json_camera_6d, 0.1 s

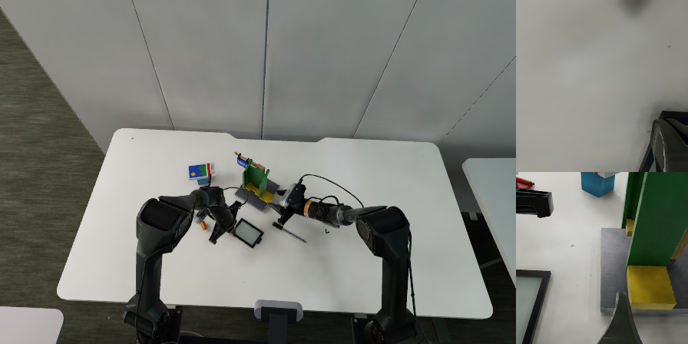R 65 97 1084, -74 -16 65, 54 -72 44, 50. L -93 210 1068, 20 63 75, 51 -72 47, 0. Camera 1042, 3 -53 -85
{"right": {"position": [0.065, 0.097, 1.084], "rotation": [-0.394, -0.674, -0.624, 0.538, -0.720, 0.438], "gripper": 0.050}, "left": {"position": [-0.093, 0.210, 1.068], "rotation": [-0.837, -0.286, 0.467, 0.508, -0.723, 0.468], "gripper": 0.000}}

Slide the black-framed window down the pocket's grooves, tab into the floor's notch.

{"right": {"position": [0.065, 0.097, 1.084], "rotation": [-0.394, -0.675, -0.624, 0.539, -0.720, 0.438], "gripper": 0.050}, "left": {"position": [-0.095, 0.196, 1.046], "rotation": [-0.839, -0.292, 0.459, 0.508, -0.723, 0.469], "gripper": 0.000}}
